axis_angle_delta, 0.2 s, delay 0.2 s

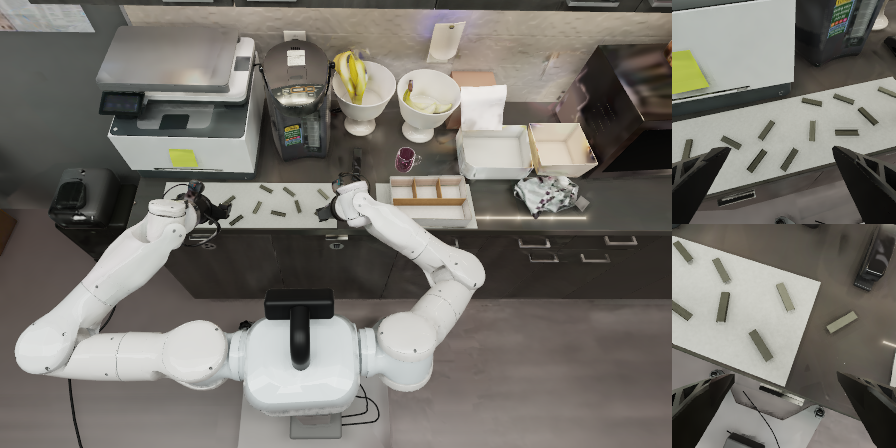R 471 -83 101, 45 16 -88, 34 -94 0, 83. L 441 268 204, 68 -16 -72, -25 -97 -2, 83. Camera -158 -44 1167, 48 -3 -88, -3 -100 2

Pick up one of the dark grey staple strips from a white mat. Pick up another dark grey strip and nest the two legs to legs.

right position: -0.3 1.9 1.0; rotation: -0.35 0.92 0.19 5.8; gripper: 8.3
left position: -0.8 2.3 -3.3; rotation: -0.04 0.85 0.52 4.8; gripper: 8.2
